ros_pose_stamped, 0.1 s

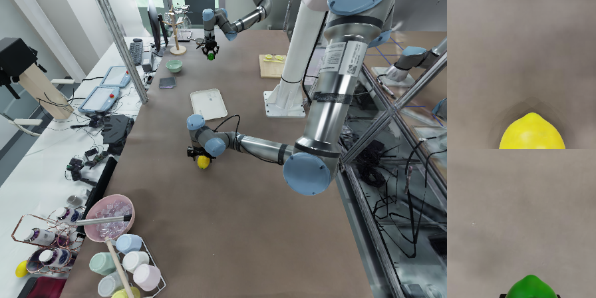R 534 -436 98, 0 0 -100, 98 17 0, 50. L 513 508 37, 0 -1 -100, -100 8 0, 88. Camera 377 1057 922, 2 -58 -81, -100 -3 -1
right_pose: {position: {x: 0.5345, y: -0.4364, z: 0.0975}, orientation: {x: -0.643, y: -0.766, z: 0.002, w: 0.001}}
right_gripper: {position: 0.0496}
left_pose: {position: {x: 0.5135, y: 0.5080, z: 0.0368}, orientation: {x: 0.679, y: -0.734, z: 0.002, w: 0.004}}
left_gripper: {position: 0.0876}

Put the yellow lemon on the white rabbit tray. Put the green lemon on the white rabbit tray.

right_pose: {position: {x: 0.5345, y: -0.4365, z: 0.0975}, orientation: {x: -0.643, y: -0.766, z: 0.002, w: 0.001}}
right_gripper: {position: 0.0094}
left_pose: {position: {x: 0.5135, y: 0.5089, z: 0.0308}, orientation: {x: 0.679, y: -0.734, z: 0.002, w: 0.003}}
